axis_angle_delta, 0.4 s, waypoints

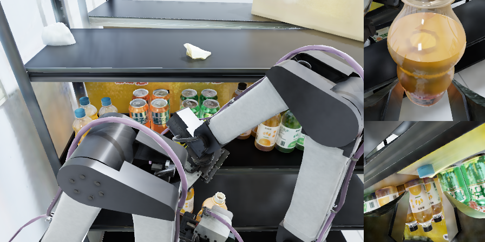R 326 -89 347, 62 -12 -78, 53 79 30, 50. L 110 -60 285, 92 -35 -19, -39 -90 -18, 61. Camera -243 1 862, 81 -1 -59, -1 -100 0

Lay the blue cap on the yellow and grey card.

right position: -3.3 -14.2 1.3; rotation: 0.13 -0.01 -0.99 14.7; gripper: 5.0
left position: 0.0 0.0 0.0; rotation: 0.23 0.96 -0.15 0.1; gripper: 2.1
